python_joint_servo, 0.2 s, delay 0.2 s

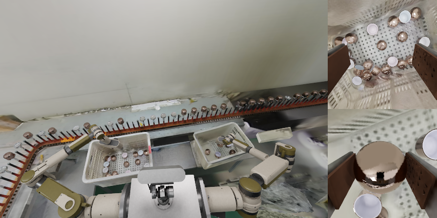R joints -32 29 -83 -116 -47 -140, 542 -581 109, 30 -4 -95, -13 -99 0, 52. L joints 1 25 -111 97 -79 146, 435 367 350, 21 -6 -98, -24 -97 0, 73. Camera -104 -18 1379, 67 -1 -74, -5 -100 -3
right.servo_j([-0.553, 0.502, -1.453, -2.021, -0.818, -2.440])
right.gripper.move(0.052)
left.servo_j([0.017, 0.443, -1.944, 1.698, -1.373, 2.549])
left.gripper.move(0.073)

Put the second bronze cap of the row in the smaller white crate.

right.servo_j([-0.585, 0.521, -1.422, -2.030, -0.793, -2.442])
right.gripper.move(0.041)
left.servo_j([0.022, 0.442, -1.944, 1.701, -1.370, 2.551])
